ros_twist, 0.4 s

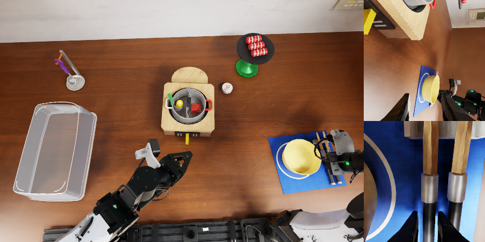R 198 -470 24, 20 2 -98, 9 -100 -1, 19. L 208 8 148, 60 -70 -39, 20 -34 92, 29. Camera 67 26 796, 36 -1 -93, -4 -100 0

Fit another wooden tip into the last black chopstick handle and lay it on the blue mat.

right_twist: {linear: {x: 0.017, y: -0.022, z: 0.088}, angular: {x: -0.11, y: -0.07, z: 0.00}}
right_gripper: {position: 0.018}
left_twist: {linear: {x: 0.000, y: 0.000, z: 0.000}, angular: {x: 0.00, y: 0.00, z: 0.00}}
left_gripper: {position: 0.028}
